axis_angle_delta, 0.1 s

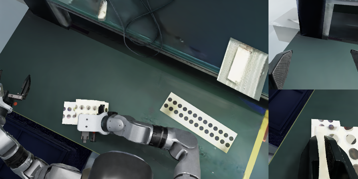R 160 180 78, -6 80 -59, 98 17 14, 9. L 238 392 182, 96 5 -26, 6 -100 1, 82. Camera 101 -6 959, 22 5 -97, 24 -97 0

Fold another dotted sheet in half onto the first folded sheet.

right position: -0.4 1.2 -1.0; rotation: -0.96 -0.15 -0.22 1.5; gripper: 0.0
left position: 0.0 0.0 0.0; rotation: 0.15 -0.86 -0.49 0.2
